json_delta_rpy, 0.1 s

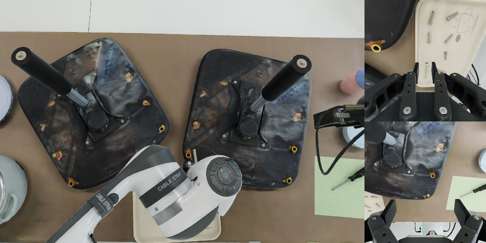R 530 -345 344, -5 -2 -100, 2 -100 2, 88. L 363 -9 130, -17 17 -97, -98 -13 15, 26. Camera 450 15 874, 15 -1 -99, 1 -100 1

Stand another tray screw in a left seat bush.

{"left": {"position": {"x": -13.0, "y": 2.2, "z": -5.4}, "rotation": {"roll": 3.9, "pitch": -0.4, "yaw": 0.5}, "grip": 0.29}}
